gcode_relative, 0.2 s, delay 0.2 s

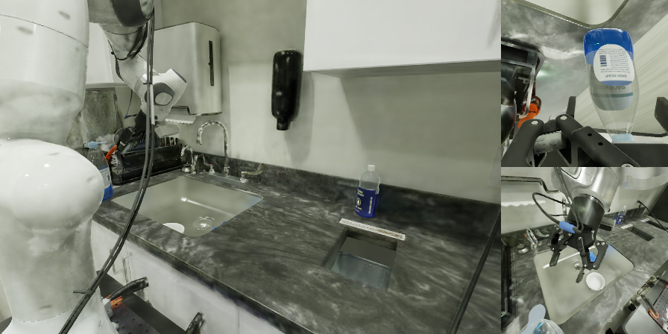R 409 472 210, -32 57 -75, -90 -43 5, 78. Camera -100 -441 395, 80 54 -27, 56 -83 0

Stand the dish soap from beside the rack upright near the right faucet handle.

G91 G1 X-0.4 Y0.3 Z0.3 A0.1 B0.2 C0.3 S77.9
